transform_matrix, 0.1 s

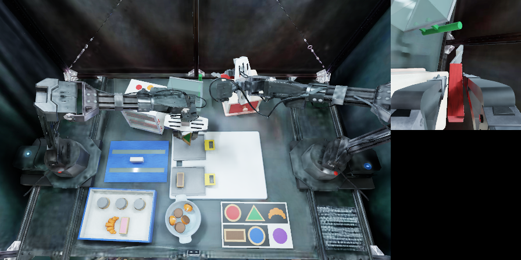R 271 -118 213, 65 44 -62, 62 16 77, 15. L 88 32 76, 0 -1 -100, 8 100 -1, 33. Camera -255 -14 878, 42 1 -91, 1 -100 -1
right matrix: -0.439 0.621 0.650 0.271 0.883 0.165 0.440 -0.118 0.166 0.767 -0.620 0.213; gripper: 0.015
left matrix: -0.997 0.076 0.000 0.088 0.076 0.997 -0.011 0.032 -0.001 -0.011 -1.000 0.076; gripper: 0.033

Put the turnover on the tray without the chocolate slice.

right matrix: -0.342 0.663 0.666 0.297 0.876 -0.031 0.481 -0.133 0.340 0.748 -0.570 0.219; gripper: 0.000
left matrix: -0.997 0.081 0.000 0.090 0.081 0.997 -0.006 0.035 0.000 -0.006 -1.000 0.063; gripper: 0.022
